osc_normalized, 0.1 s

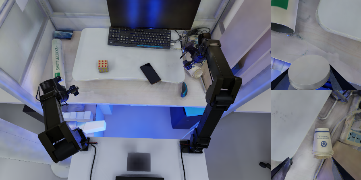R 452 -308 146, 33 1 -95, 52 -84 17, 74. L 260 393 89, 56 0 -83, 38 -89 26, 66. Camera -140 25 930, 46 0 -89, 2 -100 1

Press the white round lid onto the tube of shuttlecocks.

[-0.002, 0.005, 0.001, 0.006, 0.000, 0.005, -0.68, -0.024, 0.101, -0.022, 0.091, 0.008, -0.033, -0.14]
